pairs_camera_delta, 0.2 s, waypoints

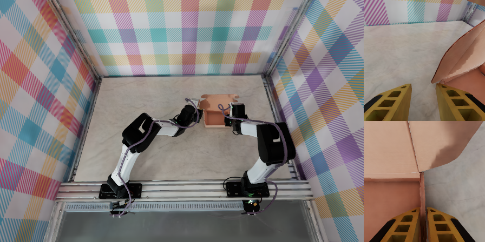R 281 -16 1080, 1 -18 98, 100 -1 -1, 6. L 88 -69 1080, 46 -47 75, 89 29 -36, 32. Camera 963, -1 -50 -86

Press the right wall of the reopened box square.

R: position x=+0 y=+0 z=+0 grip=-3 | L: position x=+0 y=-10 z=-14 rotation rx=+1.0 ry=+0.9 rz=-0.5 grip=+1
